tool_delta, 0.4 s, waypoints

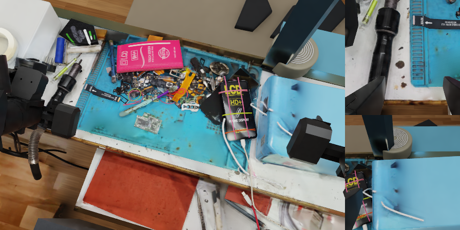R 278 463 136, 23 64 73, 96 -1 -29, 86. L -270 622 235, 11 88 46, 96 3 -28, 46. Camera 751, 0 94 33, 100 0 0

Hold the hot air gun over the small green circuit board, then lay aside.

R501500500500500500500 L504504493495501496501
